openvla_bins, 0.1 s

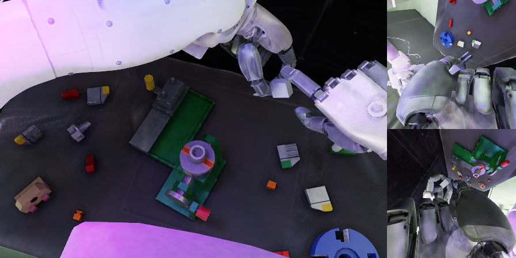R 161 -53 495, -31 -30 90, 35 85 40, 46, tips -49 -65 202, -45 -120 202, -21 -75 99, -2 -79 92, 15 -87 82. L 129 -65 544, 13 76 64, 56 -59 59, 6, tips -39 90 191, -40 103 192, -20 75 102, 0 77 96, 19 83 84. Camera 796, 0 -40 -92

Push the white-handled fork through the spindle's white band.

128 128 128 128 128 128 129 128 128 128 128 128 128 128 128 128 128 128 128 128 128 128 128 128 128 128 128 128 0 128 128 128 128 128 128 128 128 128 128 128 128 128 128 128
